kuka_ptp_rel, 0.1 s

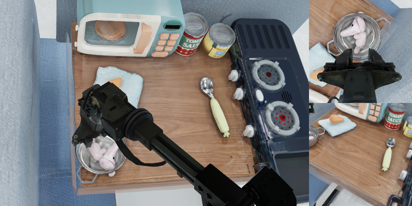R joints 38 4 19 1 66 1, 233 188 69, -2 -1 -100, -60 80 0, 29. Camera -19 246 740, 43 -23 -87, -5 -97 23

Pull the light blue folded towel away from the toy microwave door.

PTP_REL {A1 -3.79, A2 1.97, A3 -3.15, A4 0.12, A5 0.79, A6 -7.09}
GRIP(23.5)
